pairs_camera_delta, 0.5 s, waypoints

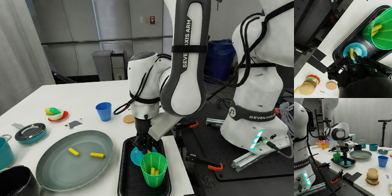R 1 192 534, 4 88 48, -66 38 -65, 20. Camera 449, -4 -88 -48

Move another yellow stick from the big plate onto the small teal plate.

position x=+2 y=-1 z=+0 rotation rx=+0.1 ry=-0.5 rz=-0.3 grip=-1
